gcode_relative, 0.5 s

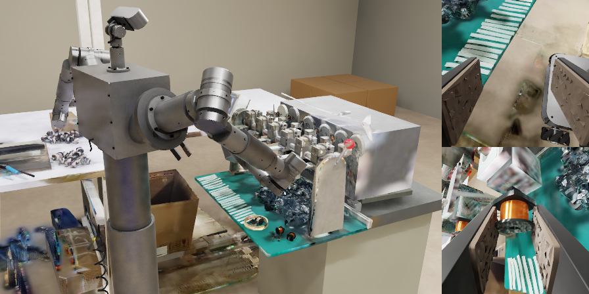R 490 80 232, 80 35 -49, -15 -67 -72, 24. L 341 291 169, 16 -75 -64, -98 -21 0, 50. Camera -563 -1214 843, 55 76 -34, 81 -59 0

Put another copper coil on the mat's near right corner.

T1 G91 G1 X-11.7 Y0.8 Z7.6 A0.0 B0.0 C0.0 S0.0
T2 G91 G1 X0.0 Y0.0 Z0.0 A0.0 B0.0 C0.0 S50.2
